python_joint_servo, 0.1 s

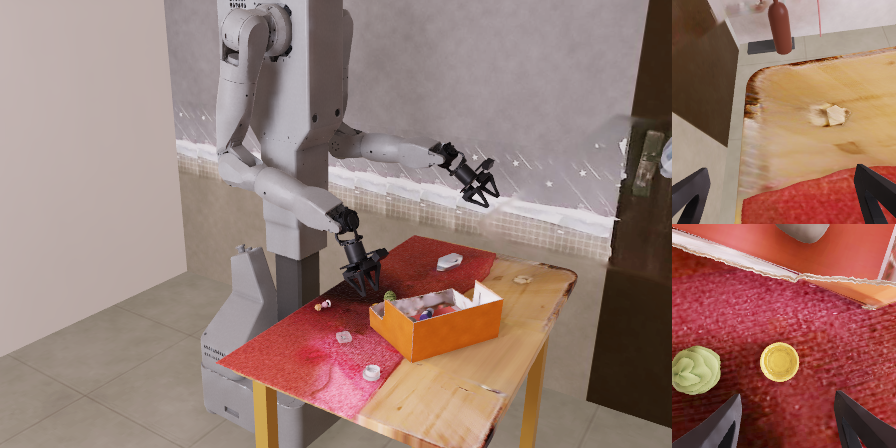R joints 14 0 1 91 -9 -47 -11, 462 -222 60, 48 -6 -87, -11 -99 1, 57. L joints -6 8 1 -98 1 40 -1, 596 297 228, 78 10 -61, 2 -99 -14, 89. Torso joints -112. Base. Head 0 66. Camera 1400 -1641 884, -56 75 -34, 80 60 0
right.servo_j([0.240, -0.008, 0.023, 1.581, -0.158, -0.825, -0.192])
right.gripper.move(0.057)
left.servo_j([-0.103, 0.137, 0.020, -1.707, 0.010, 0.703, -0.020])
left.gripper.move(0.089)
torso.move(-0.112)
base.move(0.000, 0.000, 0.000)
head.move(0.000, 1.156)

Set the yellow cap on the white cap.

right.servo_j([0.237, -0.008, 0.023, 1.580, -0.160, -0.824, -0.192])
right.gripper.move(0.059)
